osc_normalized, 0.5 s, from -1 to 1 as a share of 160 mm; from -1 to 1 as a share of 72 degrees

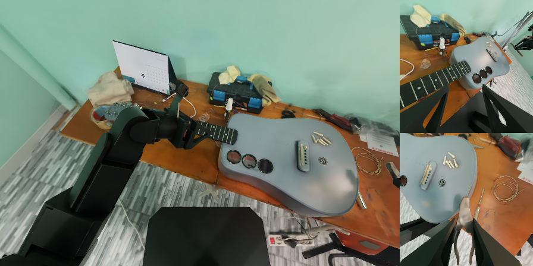R 308 -476 168, 38 28 -88, 16 -96 -24, 33. L 445 29 202, 30 -77 -57, -71 -57 40, 64. Base. Camera 217 28 573, 50 0 -87, 0 -100 0

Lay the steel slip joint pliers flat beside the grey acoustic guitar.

[0.443, 0.784, 0.159, 0.374, -0.102, 0.061, 1.00, -0.037, -0.264, 0.013, -0.283, 0.092, -0.016, -0.36, 0.000, 0.000, 0.000]
